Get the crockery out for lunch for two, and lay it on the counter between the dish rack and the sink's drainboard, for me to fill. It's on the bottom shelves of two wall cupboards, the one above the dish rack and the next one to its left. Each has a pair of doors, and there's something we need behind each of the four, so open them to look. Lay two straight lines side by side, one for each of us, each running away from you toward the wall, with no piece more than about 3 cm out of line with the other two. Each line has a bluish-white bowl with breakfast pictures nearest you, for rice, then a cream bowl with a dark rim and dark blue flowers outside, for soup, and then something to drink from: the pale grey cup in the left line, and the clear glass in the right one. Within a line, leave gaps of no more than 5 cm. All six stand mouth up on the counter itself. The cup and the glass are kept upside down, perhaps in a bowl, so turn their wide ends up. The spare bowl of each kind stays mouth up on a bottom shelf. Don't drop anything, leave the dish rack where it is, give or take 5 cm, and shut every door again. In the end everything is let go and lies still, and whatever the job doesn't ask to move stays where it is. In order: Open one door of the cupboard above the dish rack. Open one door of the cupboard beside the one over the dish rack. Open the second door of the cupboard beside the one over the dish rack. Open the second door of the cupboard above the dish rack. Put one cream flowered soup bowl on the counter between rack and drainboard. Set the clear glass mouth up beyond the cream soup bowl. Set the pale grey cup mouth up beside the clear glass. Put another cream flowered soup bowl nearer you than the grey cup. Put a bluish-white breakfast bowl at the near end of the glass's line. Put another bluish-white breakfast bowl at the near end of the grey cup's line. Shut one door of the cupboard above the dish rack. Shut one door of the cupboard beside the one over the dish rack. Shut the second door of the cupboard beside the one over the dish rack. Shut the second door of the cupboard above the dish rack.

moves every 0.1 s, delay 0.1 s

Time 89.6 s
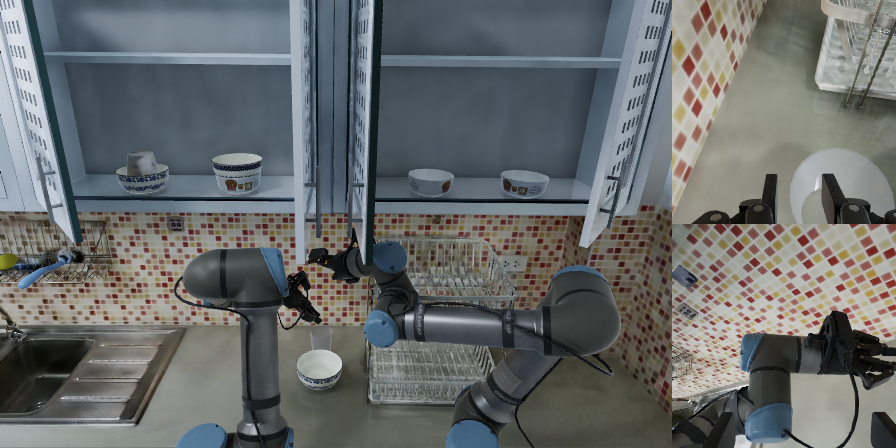C522 R489654546445545570574565517087 L487734602566573518521504402038

L500500500500500500540
L500500500500500500532
L500500500500500500520
L500500500500500500508
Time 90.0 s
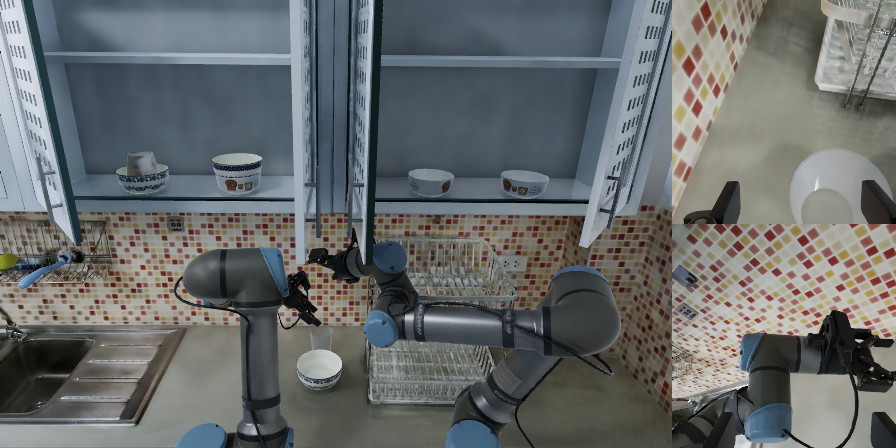C522 R489654546445545570574565517087 L487734602566573518521504402084

hold
hold
L497497498499498502500
L489488491497494505500
L477475479494488510500
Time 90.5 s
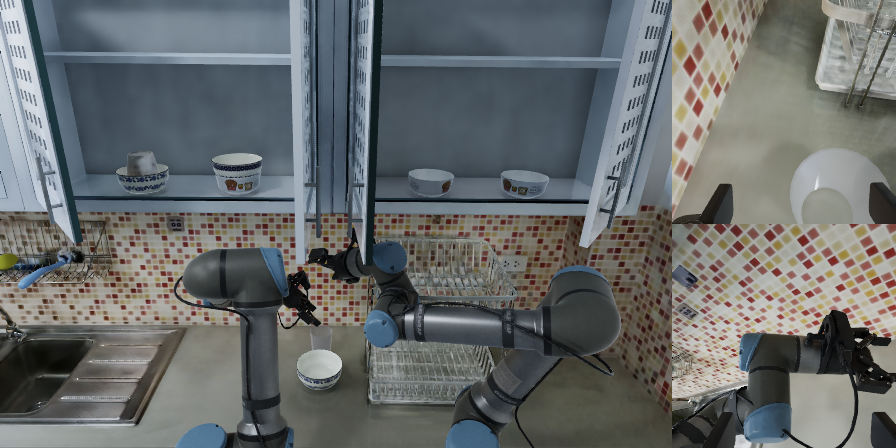C522 R489654546445545570574565517087 L486733602565574518523504403088

L464463466492482515500
L453453454491475519500
L444448443491470521500
L438446433493466522500
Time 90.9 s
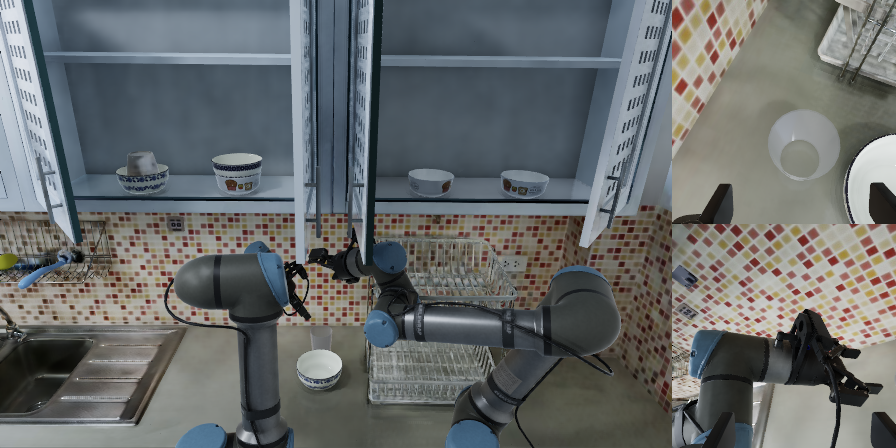C522 R489654546445545570574565517087 L474719589544587523545501411088

L435447426495465522500
L436450423498465521500
L442457425500467518500
L449465433503471515500
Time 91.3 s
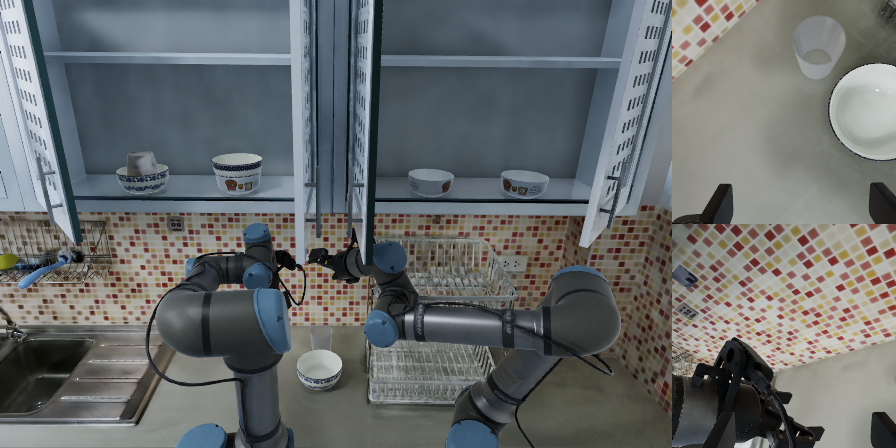C522 R489654546445545570574565517087 L452699562508595529577513438088

L461474446503478512500
L475485466502486507500
L489494484500494503500
L497500496
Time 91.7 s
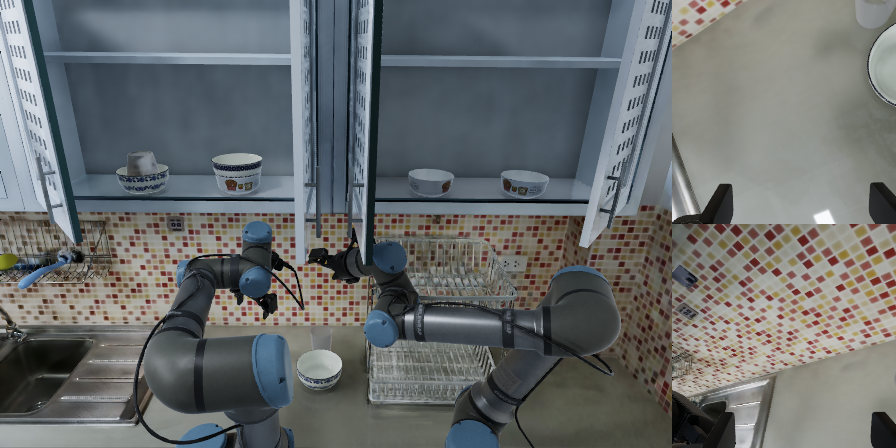C522 R489654546445545570574565517087 L439690544487594531588525460088

L500502499
hold
hold
L487455508513492500500
L461349508541475499500
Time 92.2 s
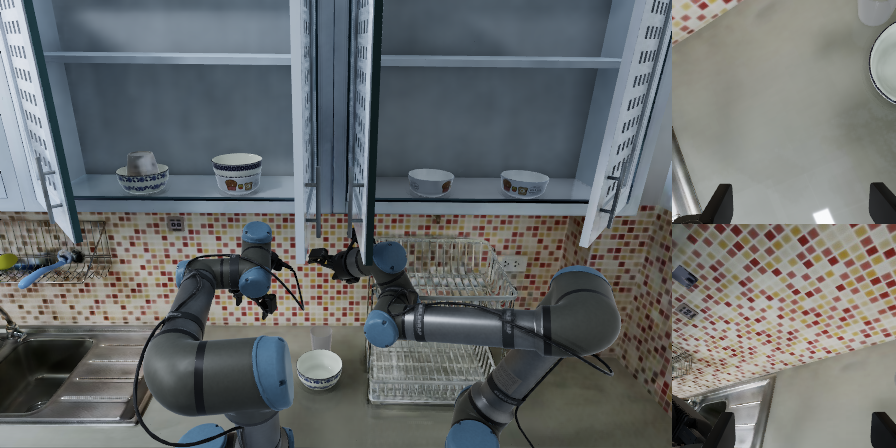C522 R489654546445545570574565517087 L439689544486594532589526461088

L464358506538477499500
L461311472550473498500
L481396475527486498500
L479369458535483498500
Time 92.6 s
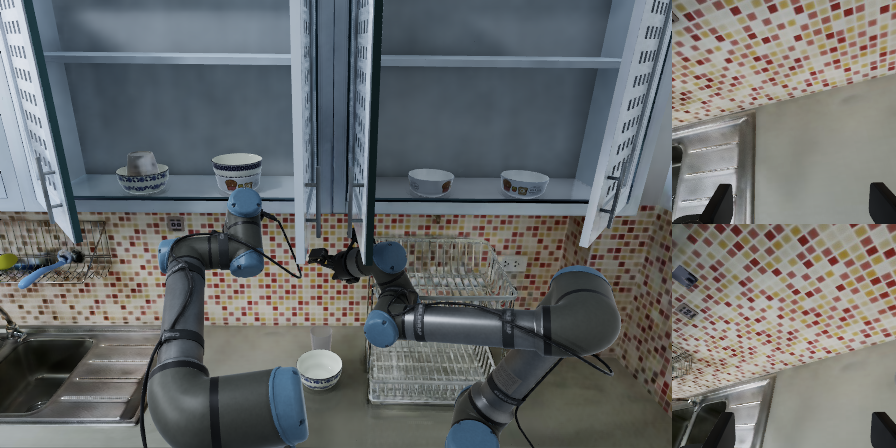C522 R489654546445545570574565517087 L426635541471568567594535504088

L494456481512494499500
L496463484510495500500
L500501500
hold
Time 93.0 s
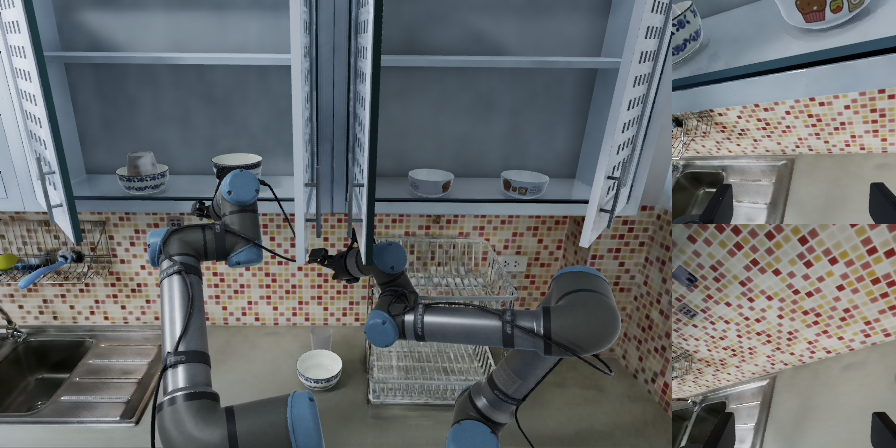C522 R489654546445545570574565517087 L423613533464553577592532521088

hold
L496494507501499499500
L484478524503495497500
L465457549507490493500
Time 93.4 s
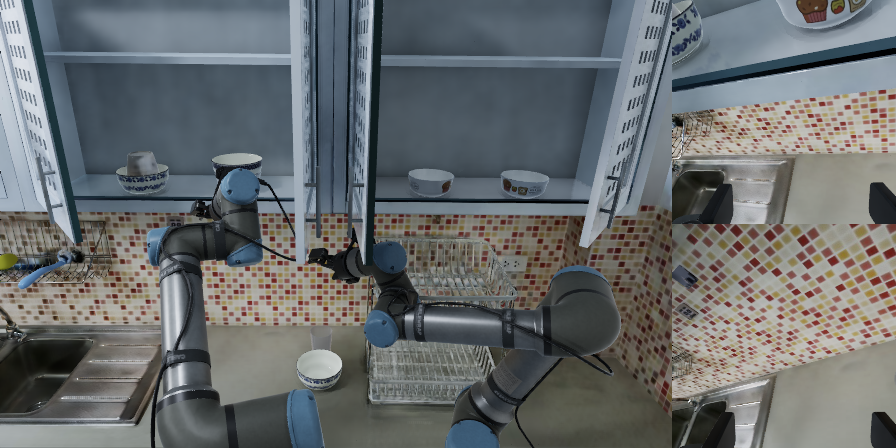C522 R489654546445545570574565517087 L422612535464553577592532522088

L444442571510486491500
L424438585512484489500
L408441589513483489500
L399450585513483489500
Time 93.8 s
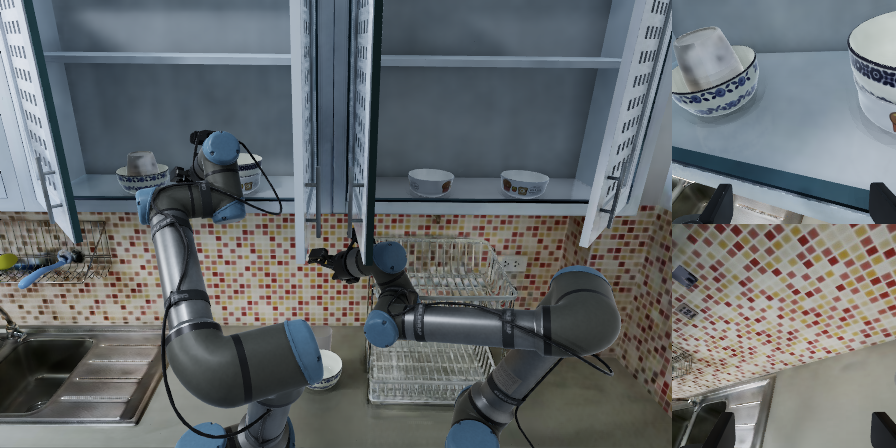C522 R489654546445545570574565517087 L400591559456548576590518541088

L400462573512485491500
L415475555510488493500
L442486534506493496500
L474494515503497498500
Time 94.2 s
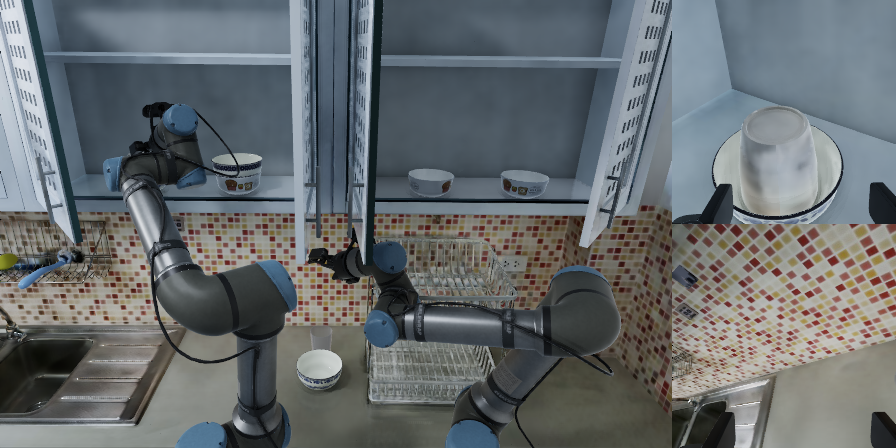C522 R489654546445545570574565517087 L365578582447541574582502558088

L493498504
hold
hold
hold
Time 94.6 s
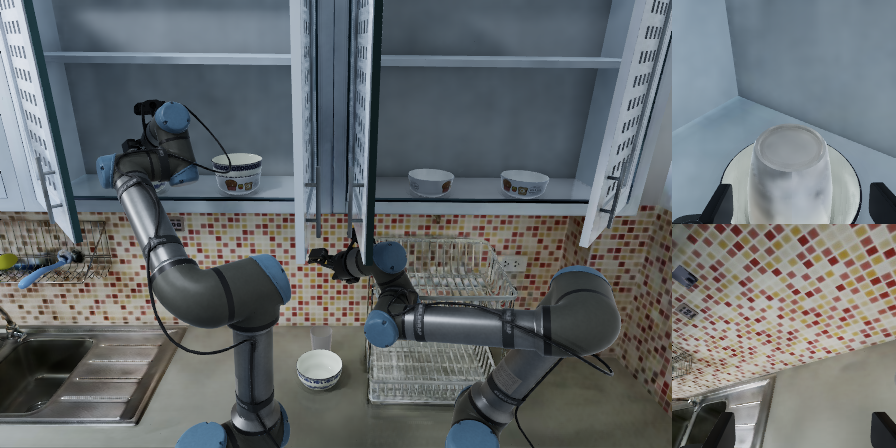C522 R489654546445545570574565517087 L361577585446541574581500559088

L488509516
L465525547
L455534560
L470522540
L491507512
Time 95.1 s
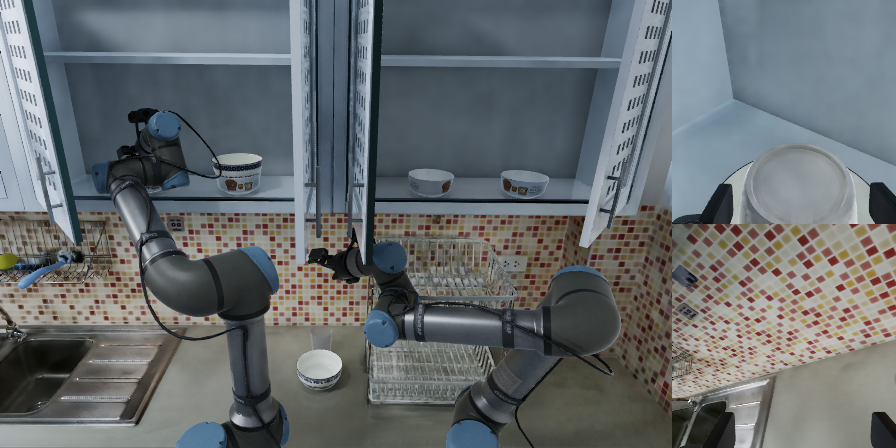C522 R489654546445545570574565517087 L350585599446541574581500559088

hold
hold
hold
L500500500500500500460
L500500500500500500460
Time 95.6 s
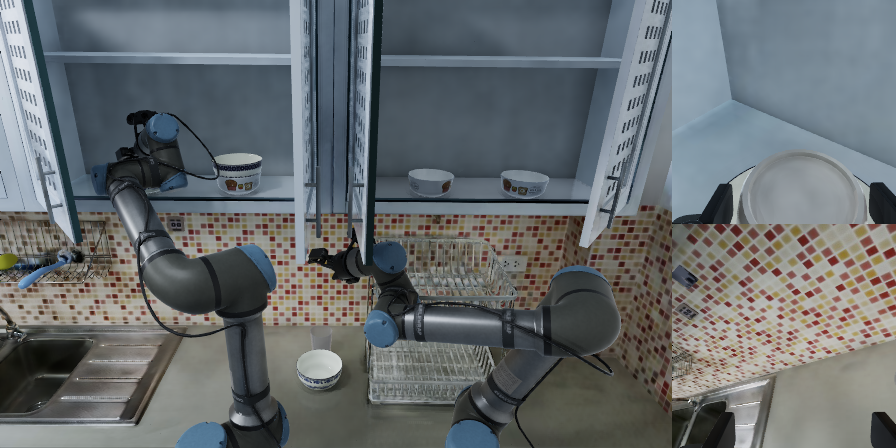C522 R489654546445545570574565517087 L348586600446541574581500559087

L500499500500500500460
L500499500500500500460
L500499500500500500460
L500500500500500500460
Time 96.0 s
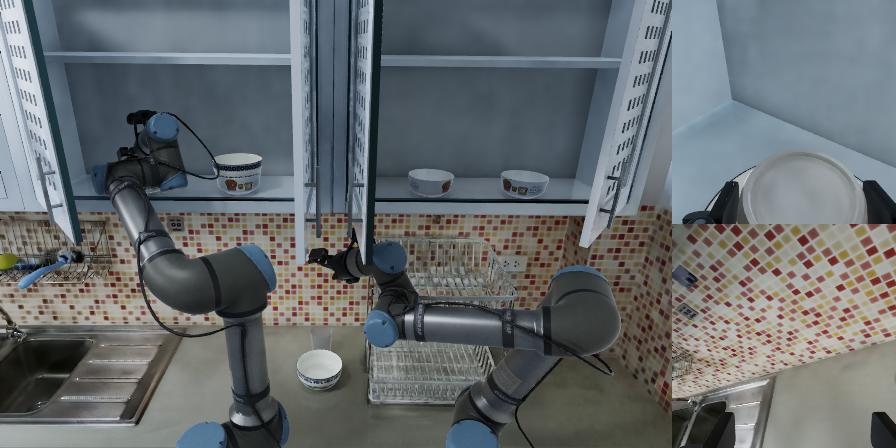C522 R489654546445545570574565517087 L348586600446541574581500559081

L500494500
L500488500
L500483500
L500485500
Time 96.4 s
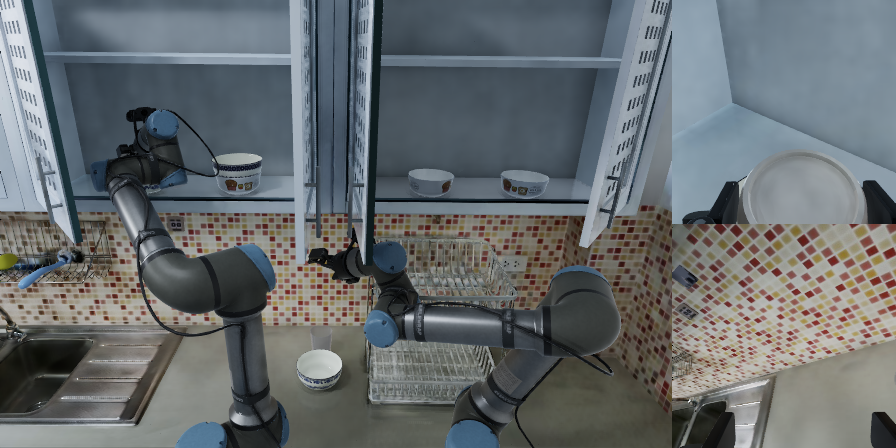C522 R489654546445545570574565517087 L348583600446541574581500559081

L500485500
L500485500
L499484501
L499484501
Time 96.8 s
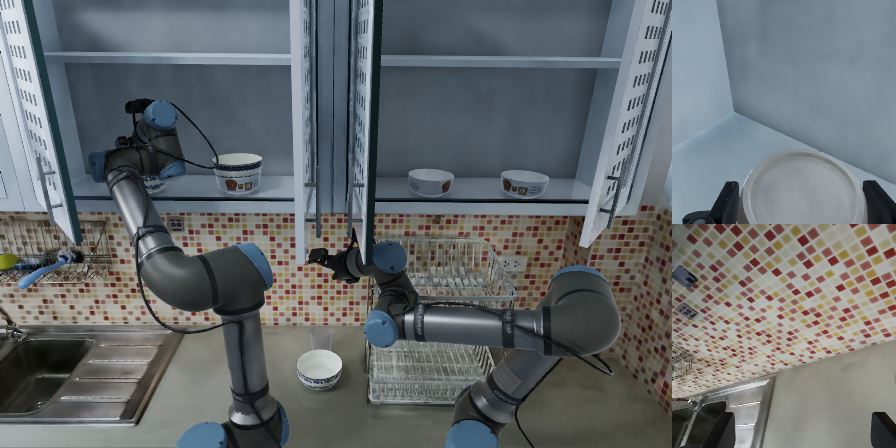C522 R489654546445545570574565517087 L349578600446541574581500559081

L500484500
L500484500
L500484500
L500485501
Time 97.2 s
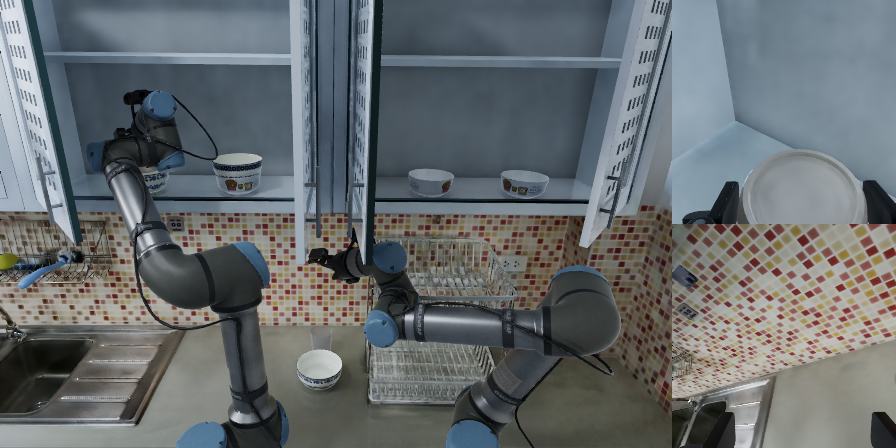C522 R489654546445545570574565517087 L348572600446541574581500559081

L500491500
L500497500
hold
hold
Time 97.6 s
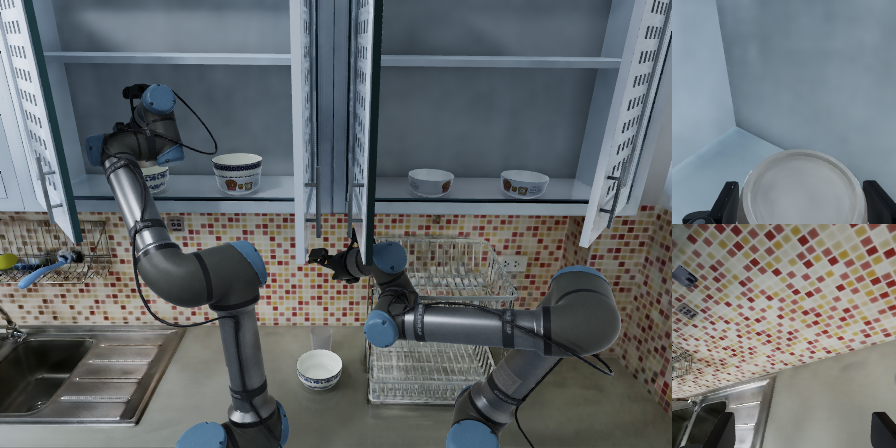C522 R489654546445545570574565517087 L348569600446541574581500559081

L504500496
L517497486501497501490
L534494471502493503490
L550492453504489504490
L558494436506487505490
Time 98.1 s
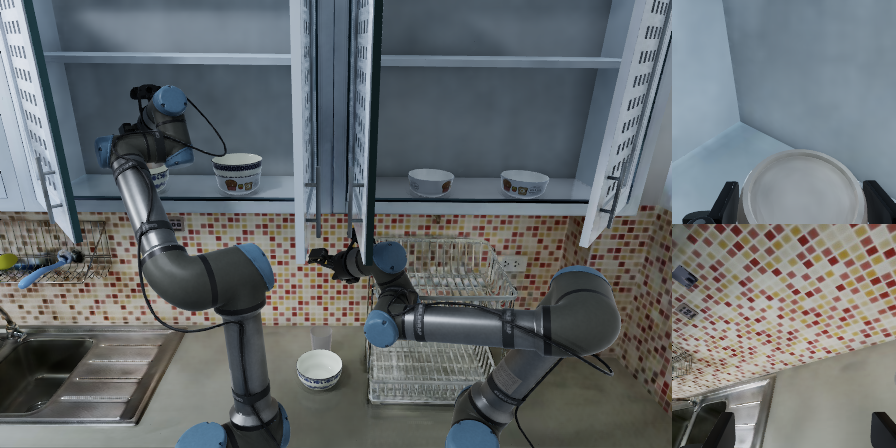C522 R489654546445545570574565517087 L356568594442539571578501563081

L561497421508486505490
L559501410510486505490
L551506404511486504490
L541512405511487503490
